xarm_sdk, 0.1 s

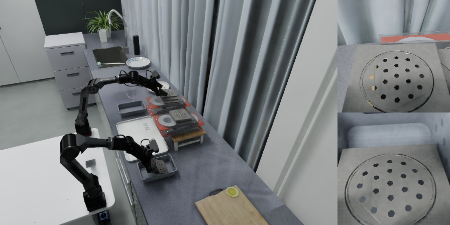R 314 -302 68, 53 -5 -85, -8 -100 1, 100. L 541 146 223, 83 -4 -55, -5 -100 0, 104. Camera 84 -1063 977, 31 75 -59, 92 -38 0
right.set_servo_cartesian([314.2, -301.7, 67.7, 179.5, -32.2, -4.1])
right.set_gripper_position(815)
left.set_servo_cartesian([541.3, 146.1, 223.2, -179.7, -56.3, -3.2])
left.set_gripper_position(850)

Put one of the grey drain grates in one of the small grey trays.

right.set_servo_cartesian([314.2, -300.1, 68.8, 179.4, -32.4, -3.7])
right.set_gripper_position(699)
left.set_servo_cartesian([541.6, 145.0, 220.9, -179.8, -56.5, -3.1])
